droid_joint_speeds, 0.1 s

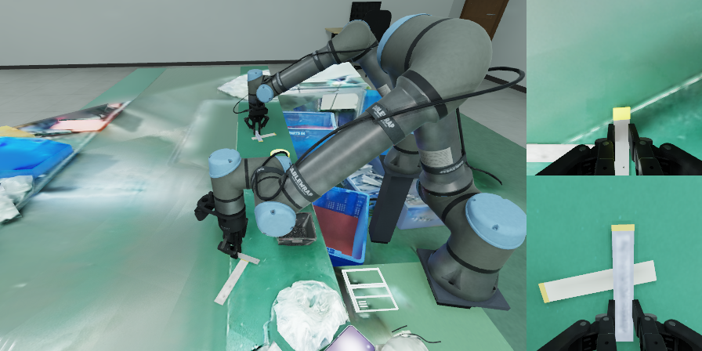R joints -99 -133 -80 -58 88 239, 687 -526 13, -1 0 -100, 93 37 -1, 23. L joints -77 -119 -103 -49 92 27, 607 291 16, -1 1 -100, -24 -97 0, 18. Camera 443 797 642, 13 -82 -56, -99 -15 -1

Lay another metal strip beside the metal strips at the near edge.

[0.01, 0.07, -0.02, -0.06, 0.01, -0.02, 0.85, 0.00, 0.00, 0.00, 0.00, 0.00, 0.00, 0.91]
